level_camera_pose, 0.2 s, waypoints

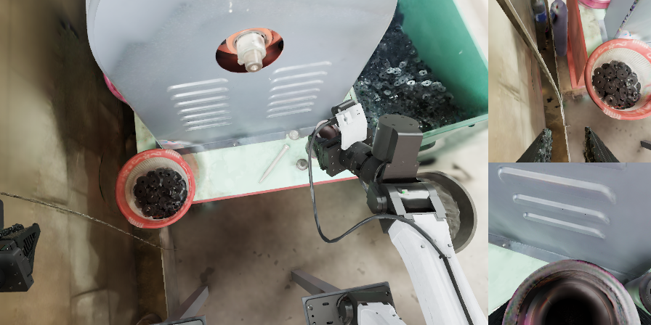R 167 625 222, -41 65 64, 88 10 46, 54. L -339 495 17, 0 77 63, 100 -1 2, 24. Camera 801, 0 97 25, 100 0 0
R542656305459565564588510546054 L415624254500577563600499502024

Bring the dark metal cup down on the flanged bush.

R535647311462551577590500544014 L415624254500577563600499502025
